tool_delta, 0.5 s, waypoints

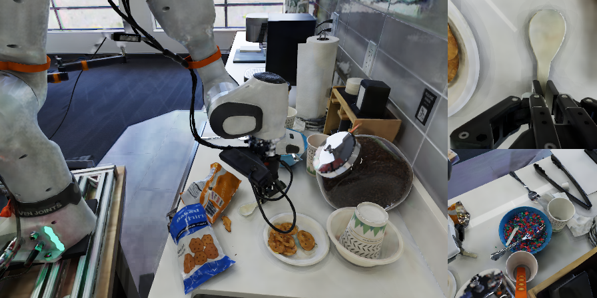R 88 540 557, 0 100 0, -62 0 79, 11. Camera 557, -2 56 83, 100 4 0

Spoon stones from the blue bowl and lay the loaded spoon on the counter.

R447537402502477517489
